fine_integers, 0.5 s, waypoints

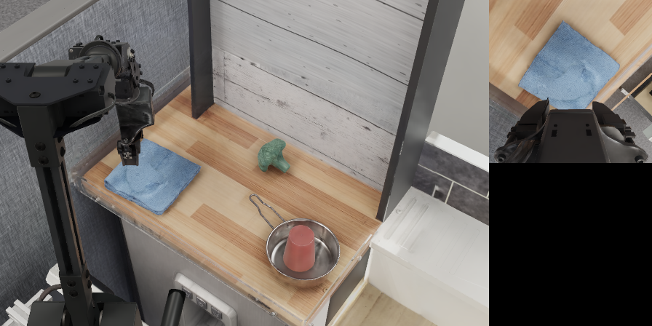R 243 185 73, -1 -2 -100, -74 -67 2, 47. Camera -163 -340 771, 51 41 -75, 62 -78 0
24341,18536,7261,28545,-12655,-93,4733

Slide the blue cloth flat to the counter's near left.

24297,18041,9498,28680,-12866,145,5599
